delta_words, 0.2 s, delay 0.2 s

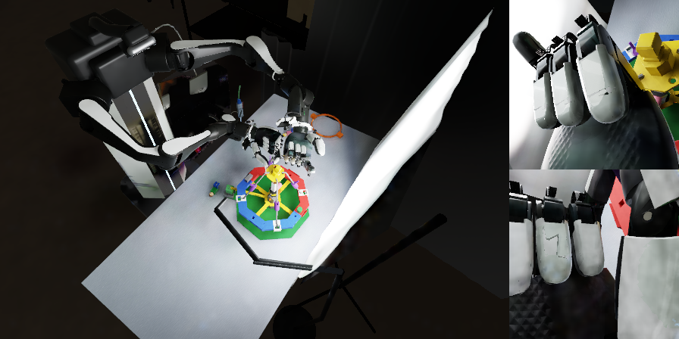R 58 837 569, 13 45 -88, -99 2 -14, 14, tips 39 87 65, 40 49 70, 23 74 8, 39 72 -5, 53 72 -17. L 180 664 454, 60 -23 -76, -31 82 -49, 40, tips 29 -105 73, 31 -40 76, 20 -74 9, 32 -73 -5, 47 -73 -20. Camera 1024, 0 84 54, 100 0 0

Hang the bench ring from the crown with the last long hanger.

R right 1 down 3 near 4 tipaway 2 ccw 1 close 14t500500500i500500500 L right 0 open 6t500500500i500499500r500500500
